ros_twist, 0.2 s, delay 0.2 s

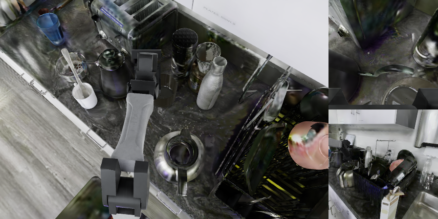R 460 323 68, 53 46 -71, 64 -77 -1, 36. Camera 152 5 782, 34 27 -90, 63 -78 1

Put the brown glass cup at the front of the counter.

twist: {linear: {x: -0.004, y: -0.002, z: 0.006}, angular: {x: 0.00, y: 0.00, z: 0.00}}
gripper: {position: 0.000}
